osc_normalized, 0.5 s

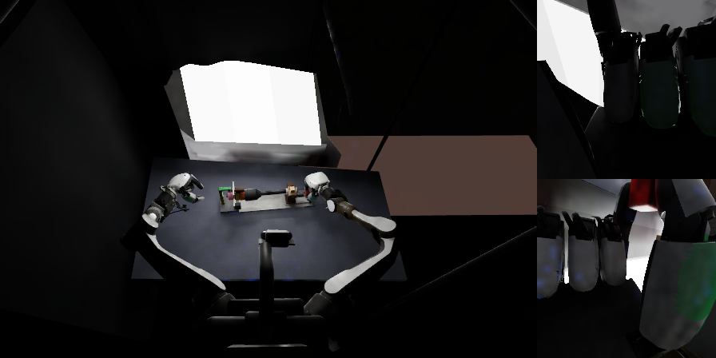R 536 -176 53, 2 60 -80, -99 -11 -10, 22, tips 29 97 69, 32 49 73, 19 75 5, 35 73 -7, 50 72 -24. L 485 314 145, 15 -94 -31, 99 14 4, 36, tips 38 -109 66, 38 -48 70, 19 -76 8, 34 -74 -5, 46 -74 -24. Camera -182 24 1294, 54 -1 -84, 0 -100 1

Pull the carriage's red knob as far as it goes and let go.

[-0.004, 0.003, -0.005, 0.000, 0.000, 0.000, 0.99, 0.000, 0.000, 0.000, 0.000, 0.000, 0.000, 0.000, 0.000, 0.000, 0.000, 0.000, 0.000, 0.000, 0.000, 0.000, 0.000, 0.000, 0.000, 0.000, 0.000, 0.000, 0.11, 0.000, 0.000, 0.000, 0.000, 0.000, 0.000, 0.000, 0.000, 0.000, 0.000, 0.000, 0.000, 0.000, 0.000, 0.000]
